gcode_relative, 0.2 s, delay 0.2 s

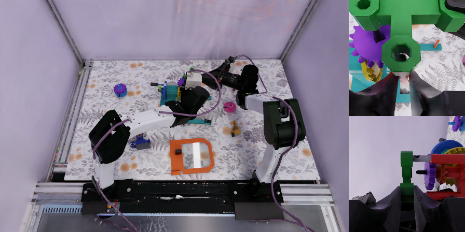R 423 -87 249, 44 90 2, 3 0 -100, 18. L 384 -39 178, 92 -7 -38, -8 -100 0, 14. Camera -194 15 965, 51 2 -86, 1 -100 -1

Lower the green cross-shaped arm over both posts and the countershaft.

T1 G91 G1 X0.1 Y-0.5 Z-2.8 A0.0 B0.0 C0.0 S0.0
T2 G91 G1 X0.0 Y0.0 Z0.0 A0.0 B0.0 C0.0 S0.0
